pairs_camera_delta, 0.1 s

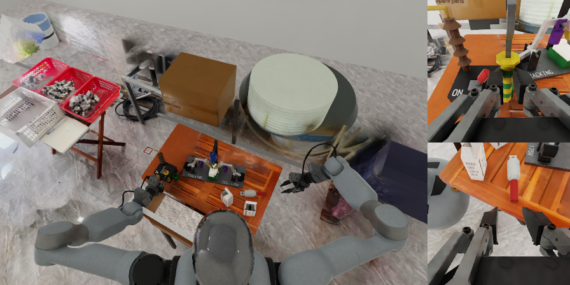R 353 239 1306, -64 44 63, 0 -82 57, 35. L -251 173 1367, 42 -50 75, 90 35 -27, 16. Camera 1338, -2 -57 -82

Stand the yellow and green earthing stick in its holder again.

R: position x=+0 y=+0 z=+0 rotation rx=+0.0 ry=+0.0 rz=+0.1 grip=+1 | L: position x=+7 y=-6 z=+7 rotation rx=+0.2 ry=-0.1 rz=-0.1 grip=-16
